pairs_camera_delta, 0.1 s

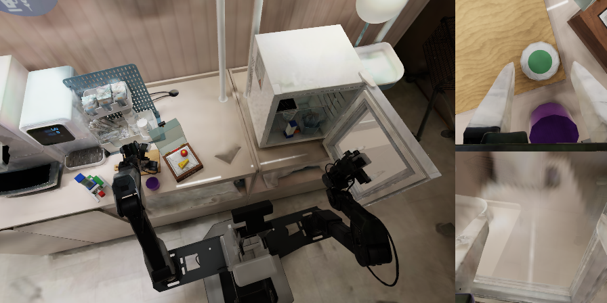R 547 31 894, 91 -36 22, 42 81 -40, 98. L -374 60 1159, 6 0 100, 99 12 -6, 54. Camera 1136, 0 -43 -90

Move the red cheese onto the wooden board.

R: rotation rx=+0.0 ry=+0.0 rz=+0.1 grip=+1 | L: position x=+36 y=-18 z=-17 rotation rx=+4.8 ry=+1.6 rz=+1.8 grip=-1
